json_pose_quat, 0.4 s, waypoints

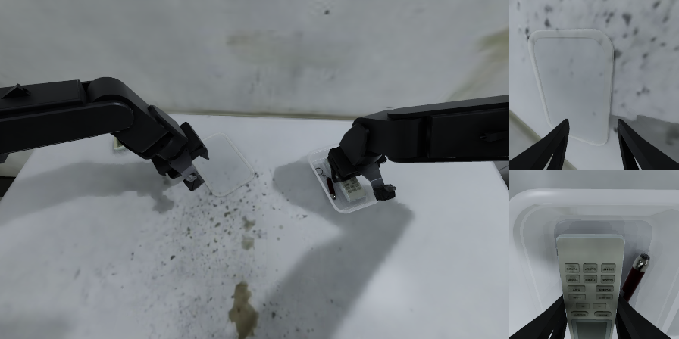R 484 -192 21, 0 -1 -100, -33 94 -1, 43. L 499 158 54, 19 -29 -94, -53 78 -35, 48. Base. Camera 220 27 500, 50 -1 -86, 0 -100 1
{"right": {"position": [0.484, -0.192, 0.021], "rotation": [0.000, 0.169, -0.986, 0.003], "gripper": 0.043}, "left": {"position": [0.499, 0.158, 0.054], "rotation": [0.051, -0.289, 0.941, -0.168], "gripper": 0.048}, "base": [0.000, 0.000, 0.000]}

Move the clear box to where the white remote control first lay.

{"right": {"position": [0.484, -0.192, 0.020], "gripper": 0.058}, "left": {"position": [0.498, 0.158, 0.054], "rotation": [0.051, -0.288, 0.941, -0.169], "gripper": 0.050}}
